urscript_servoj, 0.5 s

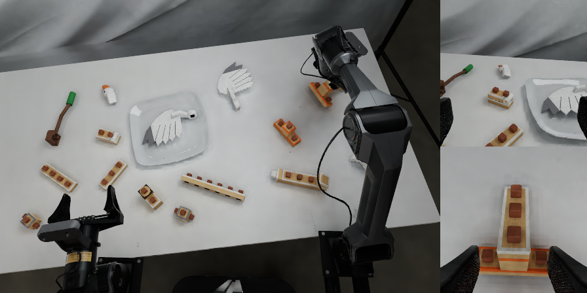R joints 1 128 -106 -23 66 79, 484 -368 96, 16 -34 -93, -94 -35 -3, 56. L joints 9 -1 0 -1 16 -1, 180 306 193, 99 4 -16, 4 -100 5, 100. Camera -20 -13 840, 40 1 -92, -11 -99 -6
servoj([0.0129, 2.2317, -1.8442, -0.4012, 1.1522, 1.3764]) # right
rq_move(112) # right
servoj([0.1629, -0.0097, -0.0041, -0.0241, 0.2824, -0.0159]) # left
rq_move(0) # left

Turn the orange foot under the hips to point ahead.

servoj([0.0142, 2.2616, -1.8716, -0.4202, 1.1721, 1.3998]) # right
